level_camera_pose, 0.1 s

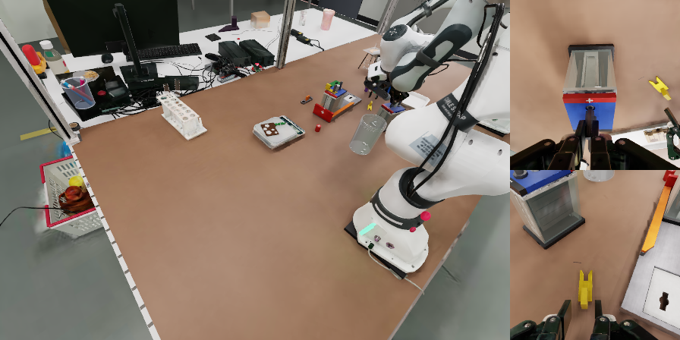R 675 628 1119, -24 73 -63, -93 0 36, 30. L 649 526 911, 52 82 25, -43 0 90, 11. Camera 672, 6 75 66, 100 -8 0
R669657530476573437407500536030 L662632478552582525457500590011

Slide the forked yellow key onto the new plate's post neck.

R668660528476574437407500536031 L662632478552582525457500590000
